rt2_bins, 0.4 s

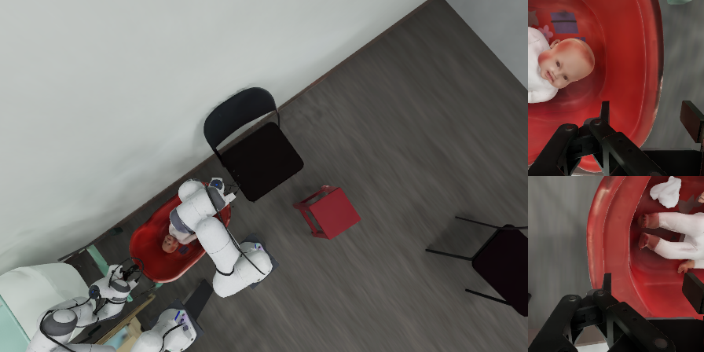R 396 -305 364, -1 26 -97, -2 97 26, 71. L 380 394 373, 0 -5 -100, -3 100 -5, 70. Camera 159 -523 1944, 9 -8 -99, -65 -76 0

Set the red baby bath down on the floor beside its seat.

0 128 128 128 128 128 128 51 128 128 128 128 128 128 51
